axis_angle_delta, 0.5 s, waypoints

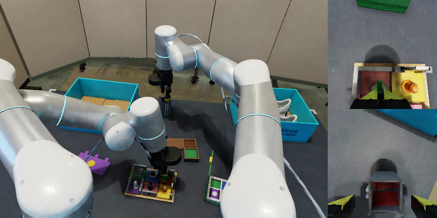R 1007 34 140, 0 0 -100, 93 35 0, 76. L 556 5 66, -2 -27 -96, -100 7 0, 6. Camera 15 -3 911, 75 3 -66, 7 -100 4

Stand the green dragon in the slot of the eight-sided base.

right position: 0.0 0.0 0.0; rotation: -0.15 0.57 0.80 0.1; gripper: 7.7
left position: 0.0 0.1 -1.1; rotation: 0.86 0.48 0.16 0.2; gripper: 0.0
